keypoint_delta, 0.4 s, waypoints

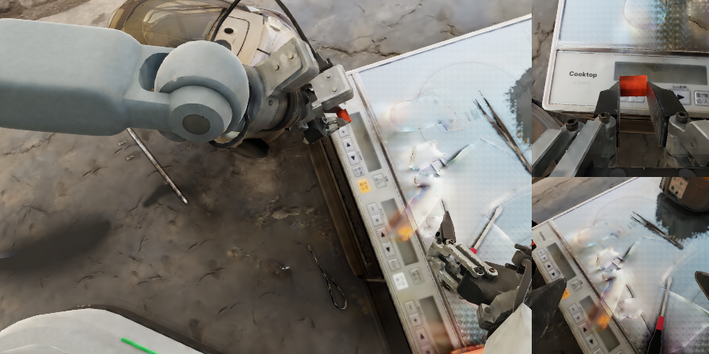R 222 481 58, 21 66 72, 96 0 -28, 101. L 77 615 246, 57 80 21, 35 0 -94, 21. Camera 864, -7 97 24, 100 7 0

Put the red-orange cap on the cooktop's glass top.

R500500500496500501504500498 L552515533495500518510499479
